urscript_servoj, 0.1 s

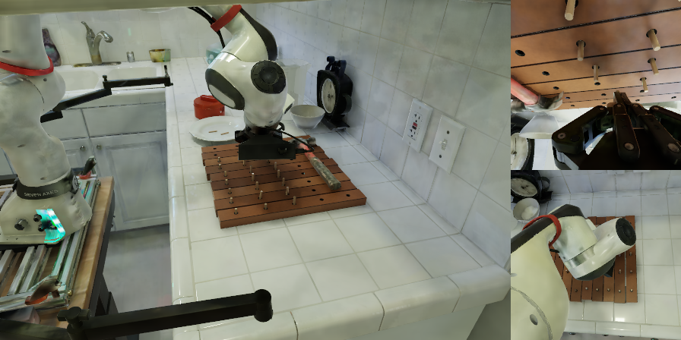R joints -15 13 4 -127 50 125 -128, 540 32 63, 9 64 -77, -99 15 1, 4. Camera 344 -796 500, 19 83 -52, 97 -23 0
servoj([-0.2664, 0.2244, 0.0777, -2.2121, 0.8807, 2.1819, -2.2308])
rq_move(243)

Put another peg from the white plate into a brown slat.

servoj([-0.2931, 0.2436, 0.0824, -2.1861, 0.9442, 2.1318, -2.2935])
rq_move(255)
